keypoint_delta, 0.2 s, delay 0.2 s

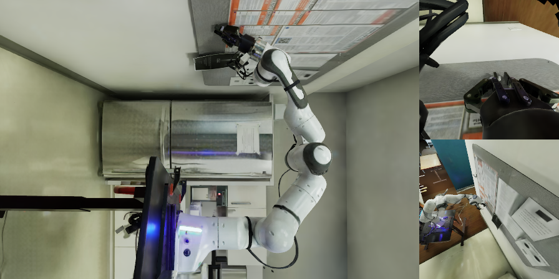R 909 -22 491, -6 90 44, -100 -7 1, 26. Camera 1141, 100 1 1, 1 -100 0

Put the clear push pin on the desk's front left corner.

R501498501496500500505501500
